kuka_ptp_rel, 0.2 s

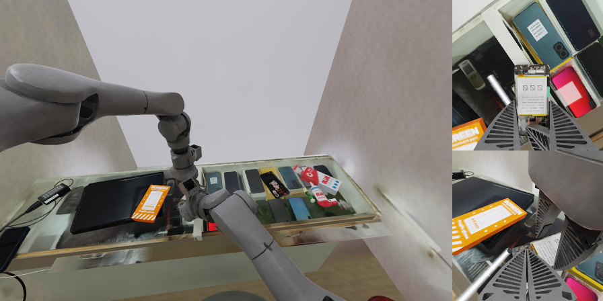R joints -45 6 -41 -106 -5 -67 4, 503 200 25, 55 48 -68, 67 -74 1, 0. L joints -44 25 121 -63 -123 65 14, 546 179 29, 0 0 -100, -46 -89 0, 62. Base. Camera 49 24 640, 79 0 -61, -1 -100 -1

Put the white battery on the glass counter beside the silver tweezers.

R: PTP_REL {A1 0.09, A2 0.02, A3 0.04, A4 0.12, A5 0.02, A6 0.03, A7 0.03}
L: PTP_REL {A1 -0.45, A2 -0.24, A3 0.27, A4 -0.02, A5 -0.11, A6 -0.31, A7 -0.18}
L: GRIP(63.7)
